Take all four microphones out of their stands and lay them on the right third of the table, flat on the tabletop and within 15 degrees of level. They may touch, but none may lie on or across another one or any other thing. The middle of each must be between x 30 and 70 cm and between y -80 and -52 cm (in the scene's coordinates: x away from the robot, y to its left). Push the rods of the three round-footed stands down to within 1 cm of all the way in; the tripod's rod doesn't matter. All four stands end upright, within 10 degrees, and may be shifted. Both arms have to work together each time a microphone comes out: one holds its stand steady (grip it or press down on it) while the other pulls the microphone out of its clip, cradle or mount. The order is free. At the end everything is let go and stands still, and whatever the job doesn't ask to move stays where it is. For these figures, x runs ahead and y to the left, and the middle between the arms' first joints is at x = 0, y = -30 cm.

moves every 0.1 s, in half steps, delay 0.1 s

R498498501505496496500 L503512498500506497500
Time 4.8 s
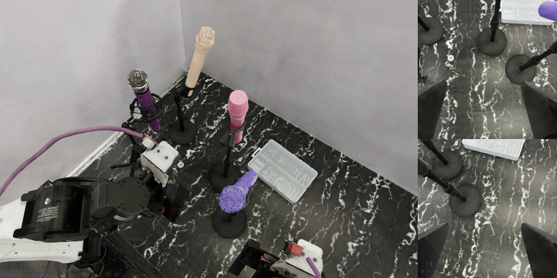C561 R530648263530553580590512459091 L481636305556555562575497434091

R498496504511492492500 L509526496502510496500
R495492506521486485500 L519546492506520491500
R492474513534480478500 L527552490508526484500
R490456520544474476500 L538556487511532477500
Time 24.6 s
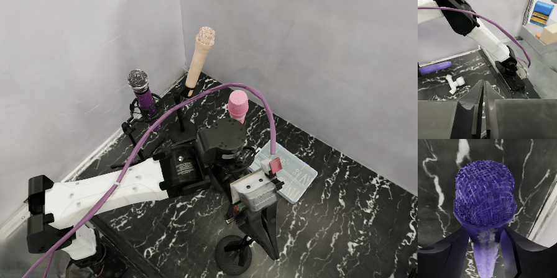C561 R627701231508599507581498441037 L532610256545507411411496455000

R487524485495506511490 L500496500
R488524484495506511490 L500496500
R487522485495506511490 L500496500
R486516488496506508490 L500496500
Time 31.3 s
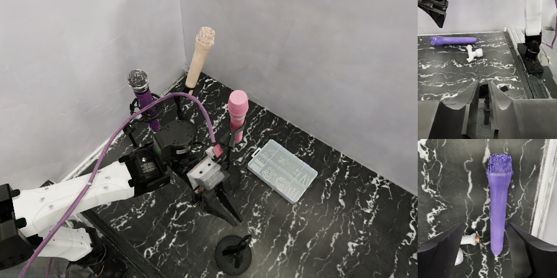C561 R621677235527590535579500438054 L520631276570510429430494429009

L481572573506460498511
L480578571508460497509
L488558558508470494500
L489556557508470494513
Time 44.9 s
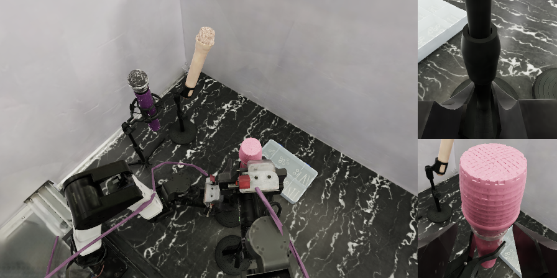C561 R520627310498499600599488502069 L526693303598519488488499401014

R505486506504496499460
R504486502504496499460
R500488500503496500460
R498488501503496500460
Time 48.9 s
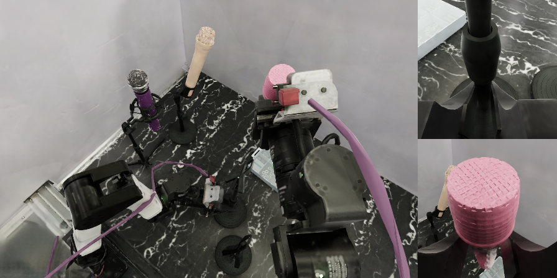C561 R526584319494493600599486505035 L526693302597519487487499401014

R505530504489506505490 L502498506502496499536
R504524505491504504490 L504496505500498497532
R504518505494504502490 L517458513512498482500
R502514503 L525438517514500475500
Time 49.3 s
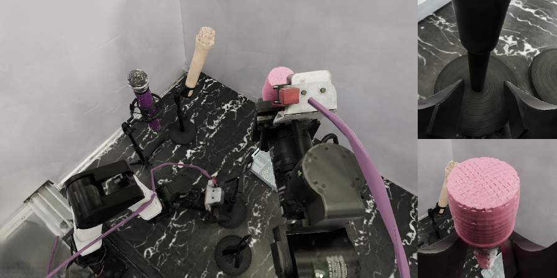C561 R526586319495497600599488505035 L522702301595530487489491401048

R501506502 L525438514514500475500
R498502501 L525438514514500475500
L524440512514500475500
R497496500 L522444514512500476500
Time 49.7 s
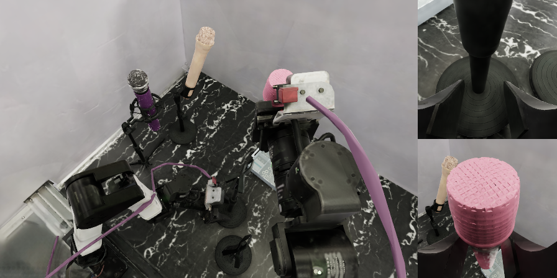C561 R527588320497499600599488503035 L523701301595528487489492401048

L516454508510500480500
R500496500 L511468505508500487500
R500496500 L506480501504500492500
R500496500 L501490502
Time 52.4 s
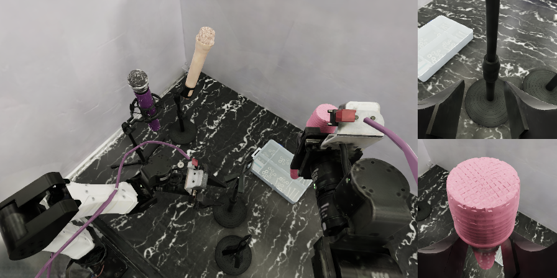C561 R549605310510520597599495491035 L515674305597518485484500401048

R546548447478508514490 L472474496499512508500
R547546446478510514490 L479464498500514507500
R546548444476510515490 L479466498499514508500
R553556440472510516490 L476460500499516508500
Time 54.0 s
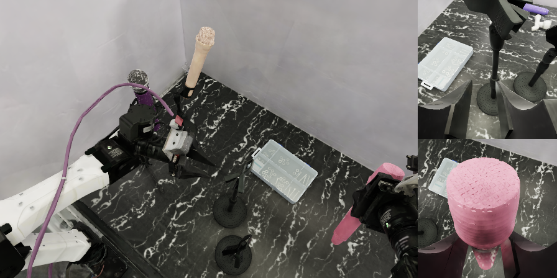C561 R581629287524556579595504468035 L507641311593521471471501404026

R543584457467508516490 L492468503492516503500
R543578454469508515490 L494468499491518504491
R542570452471506514490 L499470496489520505491
R548570448469508515490 L504456499489522505493
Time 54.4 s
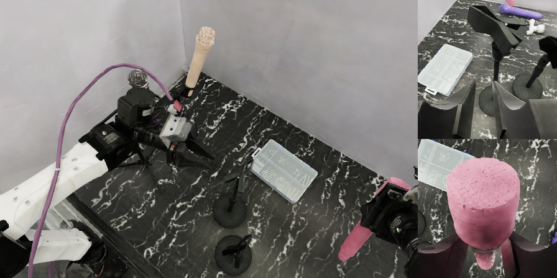C561 R588638283525566571592505462035 L507633312592521468467502406020

R540560453473506514490 L502470499491518504500
R542562452472508516490 L504472492490518503494
R539560452472506516490 L511474487488518504494
R547562449472508516490 L521460488487520502500
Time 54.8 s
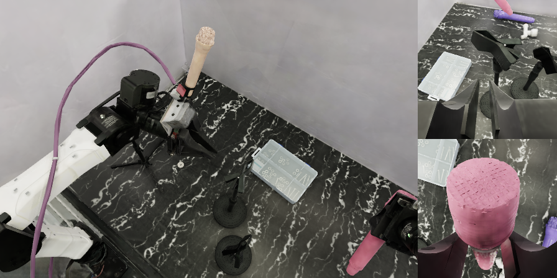C561 R596647277525575561590505457035 L509623313590521462461501408009

R538554453475506513490 L518470487490520503500
R537562449472508516490 L525476477488522501495
R537562449472508516490 L535480467487524502495
R547566446469508515490 L547476463486526501500
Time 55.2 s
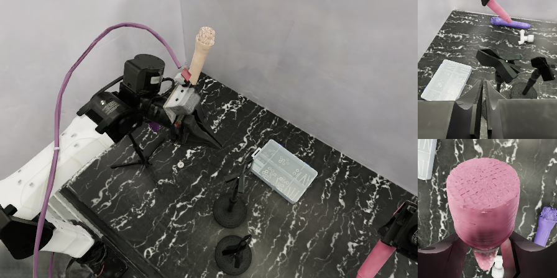C561 R604654272524581553588505452035 L512616313589520458457502410001

R540558449473508514490 L538482470487522502500
R539564445471508514490 L541488468486522501500
R536566444471508514490 L545494467486520501500
R542568442471510514490 L558492461486524498500
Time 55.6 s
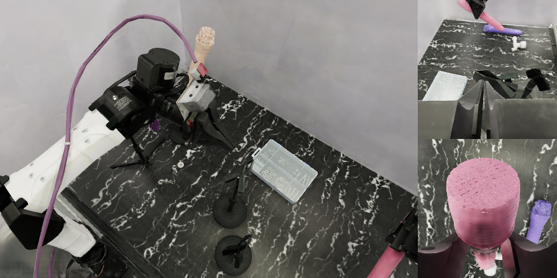C561 R612662268523587544585504448035 L519611309585518451450500413000

R532558449475508513490 L551494468489520498500
R532566445473510514490 L549498472492518496500
R530570446472508516490 L546502474494518495500
R537576449471508514490 L552504470493518493500
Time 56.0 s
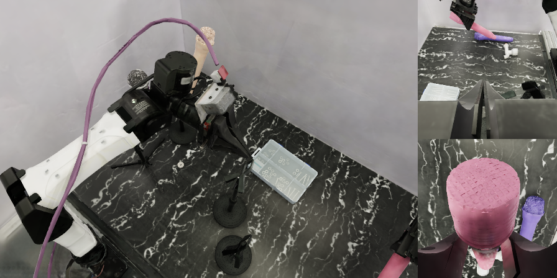C561 R618671264521591536583503444035 L526610304582515444444497417000

R528564453475506513490 L544508476494516495500
R518570450475506513490 L538512480494514495500
R508564453478506514490 L529516486495512496500
R507558458481504511490 L529522486494512499500
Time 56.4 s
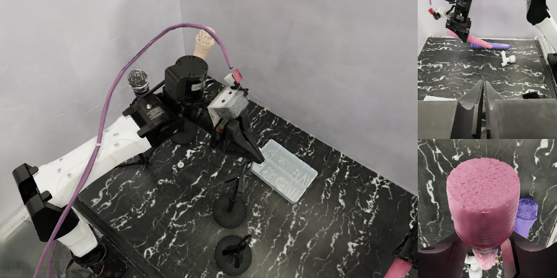C561 R624680261519594529581501441035 L532608301580511440440499420000

R506566461481504511490 L528532484494512502500
R506570464481504511490 L526538488494510505500
R503564466483504510490 L520536490494510505500
R499554471487502509490 L517536493494508505500
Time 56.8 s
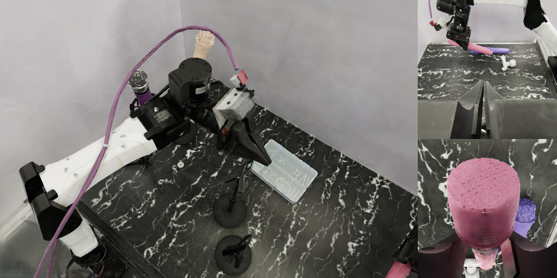C561 R626685259518595525580500440035 L535607299578508438438501421000

R497546472489502508490 L515538494492508506500
R497542472489502508490 L517542493493508507500
R498536474490502507490 L517540493493508507500
R497534475490502507490 L517540493493508507500
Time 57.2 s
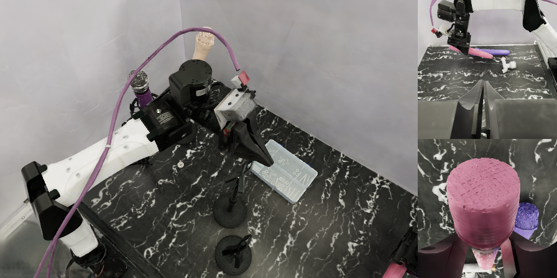C561 R626690259517596524580500440035 L535607298578507438437501422000

R494536472489502508490 L515538494493508507500
R493530473489502508490 L514538495495508506500
R493524473490502507490 L512540496493506507500
R492522471490502507490 L510540497493506507500
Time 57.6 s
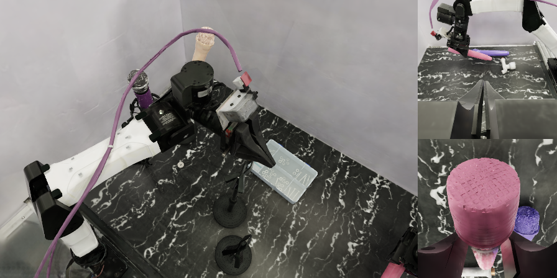C561 R627692259518595524580500440035 L536607298577507437437502422000

R491522470489502508490 L510540497494506509500
R492514471489502508490 L509536496494506509500
R493508473490502507490 L509532496496506508500
R493508473490502507490 L505526496496504505500
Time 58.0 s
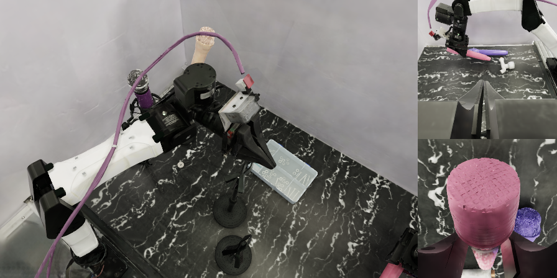C561 R627694258517596523580500440035 L537610298577507436436499423000

R492508479492500506490 L502516499
R492506486494500505490 L497506500
R493506493 L498494501
R493504497 L498492501
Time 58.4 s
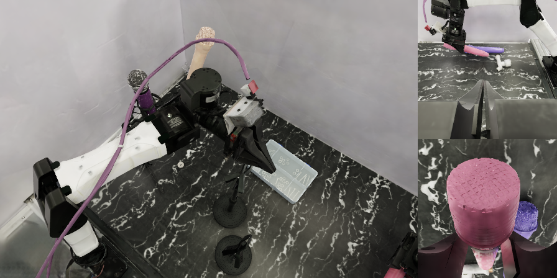C561 R626694255516597520579500439035 L538613297575508435435496424000

R496504501 L498492501
R497504502 L498492501
R500504503 L498492501
R500504503 L498492501
R500504503 L498492501
R500502503 L498494501
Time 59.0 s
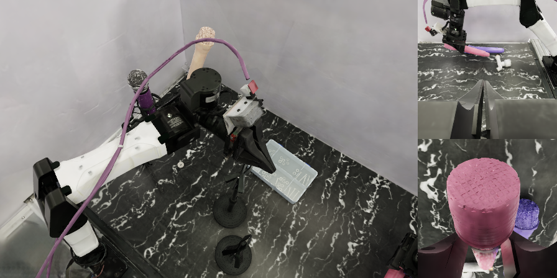C561 R626694255515597519579500439035 L538613297575508435435496424000

L498494501
L498494501
L500496500
L499496498
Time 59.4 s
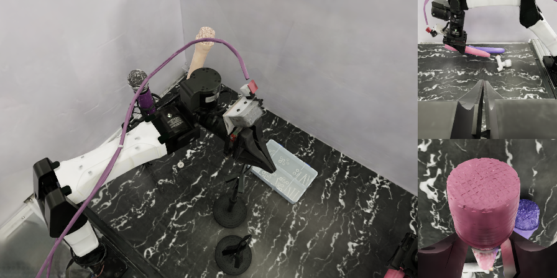C561 R626694255515597519579500439035 L538613297575507435435497424000

L499496498
L498496501
L498496501
L500496500
L499496498
L499496498
hold
R501512502 L498512497
R501522502 L496528495
R501534502 L496542495
R501538502 L498552497
R504536505 L502564499493500510500
R506534505 L503576500487500519500
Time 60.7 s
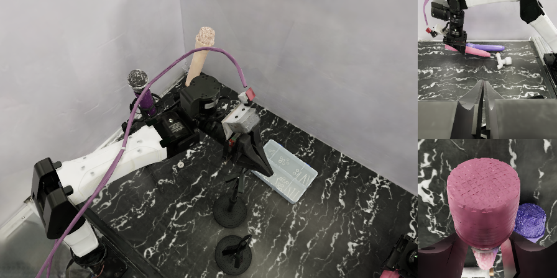C561 R625700254513598518579500439035 L537618297575508435435497424000

R507532507 L503594500480500530500
R507530507505500496490 L504622502472500543500
R507522507505500496490 L506628501470500544500
R507524507 L503640500470500544500
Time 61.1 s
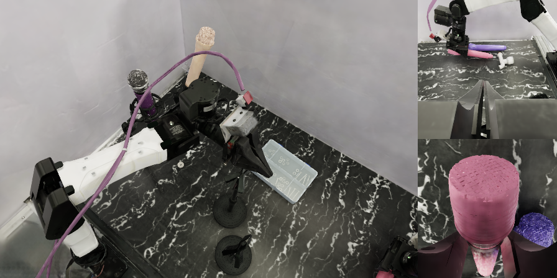C561 R625705254513598517579500439035 L537619297575507435435499424000

R506528508 L502654499470500544500
R505524506 L503646500470500544500
R505524506 L500646497472500543500
R505526504 L498648497472500543500
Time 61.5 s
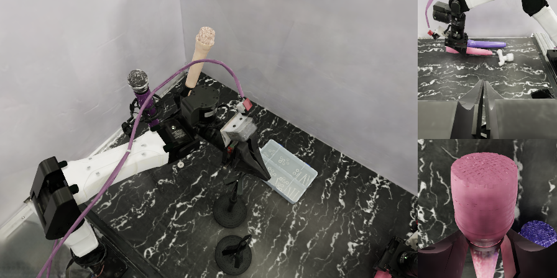C561 R625708254514597518579500439035 L537624297575507435435498424000

R502522503502500499520 L498646497472500543500
R502520503502500499520 L498650497472500543500
R502516503502500499519 L496654495471500541500
R501510502 L496648495471500541500
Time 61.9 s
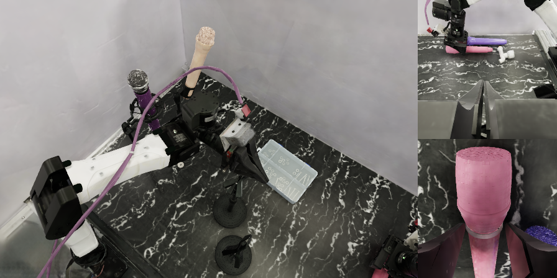C561 R626710255515597519579500439052 L537628297576508435435498424000

R501508502 L495656494470500544500
R500506500 L493658493468502545500
R498504501 L493652493468502545500
L494644492467502546500
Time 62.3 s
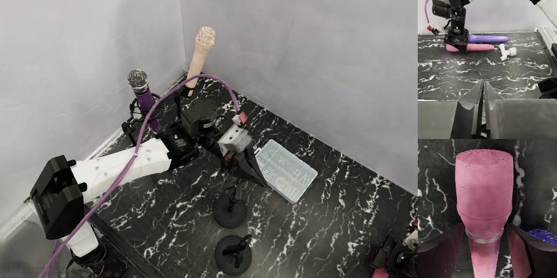C561 R626711255515597519579500439054 L537634297576507435435500424000

R500482500 L491648491467502546500
R500460500 L490658490468502545500
R500462500 L490656490467502546500
R500462500 L490646490467502546500
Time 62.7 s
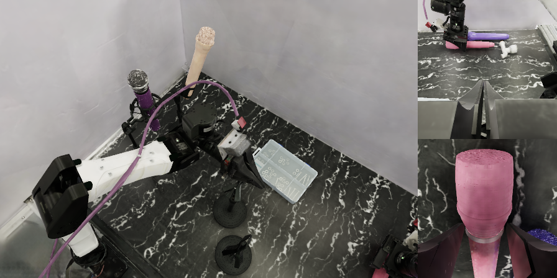C561 R626711255515597519579500439054 L537638297576507435435500424000

R502436503507500493500 L490644490467502546500
R501408504512500489500 L487648489467502546500
R501410504512500489500 L487646489467502546500
R501396504515500487500 L486648488467502546500
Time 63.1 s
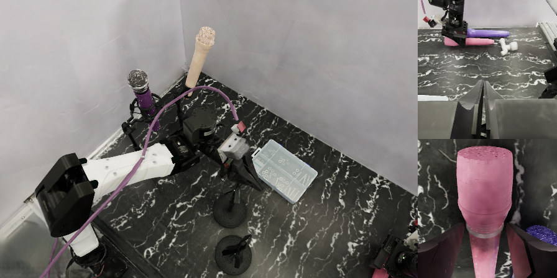C561 R626709255515597519579500439054 L537642297576508435435499424000

R496382508522500482500 L486640488465502547500
R488374511529500479500 L485636486466502549500
R489378515531500478500 L485636486465502550500
R490372530539500472500 L485636486463502551500
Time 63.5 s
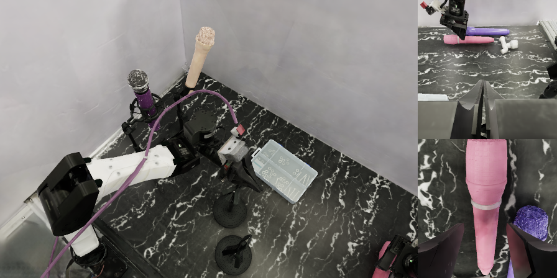C561 R624699254520595524579499439054 L537644297576507435435500424000

R489374540545500467500 L485636486463502551500
R484394539543500471500 L487610489471502541500
R483402545540500473500 L491584491478502531500
R496418542532502479500 L495558494484502522500
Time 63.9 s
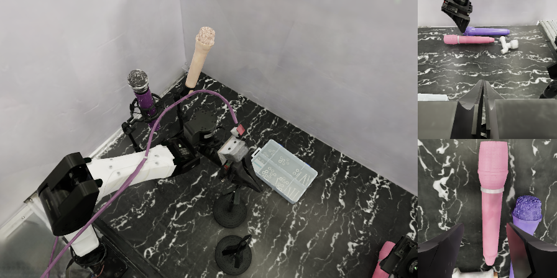C561 R621688255530588537579498439054 L537644297576507435435500424000

R502438533524502485500 L496532495491502511500
R504452522519502492500 L496504495494502509500
R503458515515502494500 L496474495496502505500
R501458512514502495500 L498470497496502505500
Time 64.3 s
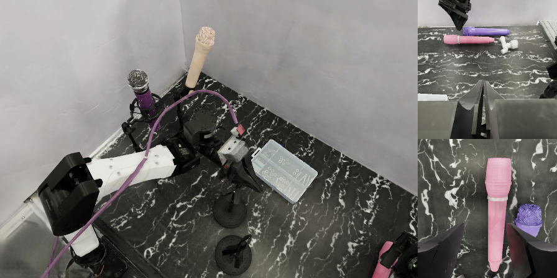C561 R621685259535584542579498439054 L537644297576507435435499424000

R501456512514502495500 L486444498497500502500
R500458510511502495500 L473424497498498501500
R500466507509500496500 L473432497
R501480504 L452436502498492504500
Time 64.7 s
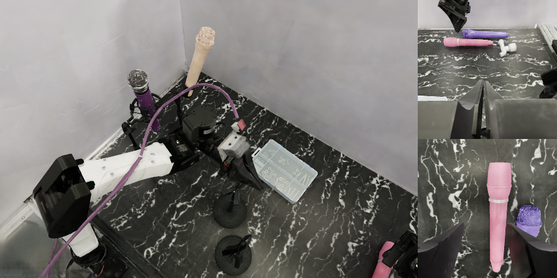C561 R621681260537581546579499438054 L536638296576507435435499424000

R502496503 L435454513496484508500
R501506502 L418466520493478510500
R501506502 L432486515493480510500
R502506499 L432510515491478511500
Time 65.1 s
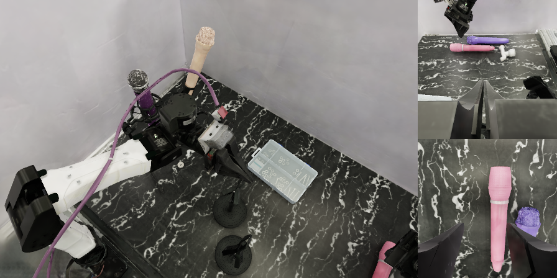C561 R621679260537580548579500439054 L527625297580507440440503420000

R502506499 L432534519491474514500
R502506499 L420552529487466517500
R501506502 L434540528491470514500
R501506502 L434542525493470510514
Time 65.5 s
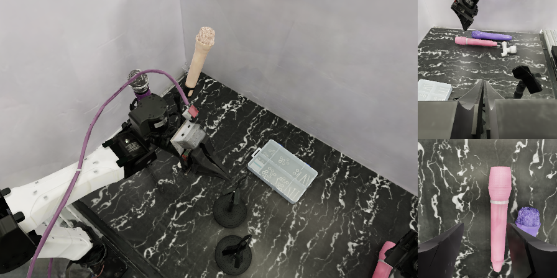C561 R621679260537580548579500439054 L515626299586508449449500414000

R500506500 L436550524494470509507
R502506499 L427572528491464511506
R502506499 L440562526493468510500
R502504499 L442560525494468509510
